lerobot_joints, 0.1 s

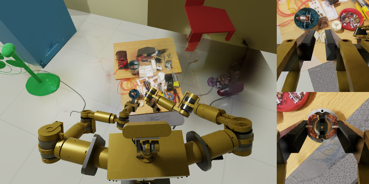R joints -43 104 50 -36 -1 86 93, 442 -126 44, 23 -25 -94, -66 -75 4, 46. L joints 40 91 -4 -94 -11 96 -85, 444 50 191, 60 -18 -78, -30 -96 -1, 17. Camera -156 23 1404, 50 0 -87, -4 -100 -2
{"right_j1.pos": -43.0, "right_j2.pos": 104.2, "right_j3.pos": 50.1, "right_j4.pos": -35.7, "right_j5.pos": -0.5, "right_j6.pos": 85.5, "right_j7.pos": 93.3, "right_grip.pos": 51, "left_j1.pos": 40.0, "left_j2.pos": 90.9, "left_j3.pos": -3.7, "left_j4.pos": -94.1, "left_j5.pos": -11.1, "left_j6.pos": 96.0, "left_j7.pos": -84.8, "left_grip.pos": 18}

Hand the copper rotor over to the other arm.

{"right_j1.pos": -42.9, "right_j2.pos": 104.5, "right_j3.pos": 50.5, "right_j4.pos": -34.6, "right_j5.pos": -0.8, "right_j6.pos": 84.6, "right_j7.pos": 93.2, "right_grip.pos": 40, "left_j1.pos": 40.0, "left_j2.pos": 90.9, "left_j3.pos": -3.7, "left_j4.pos": -94.1, "left_j5.pos": -11.1, "left_j6.pos": 96.0, "left_j7.pos": -84.8, "left_grip.pos": 17}
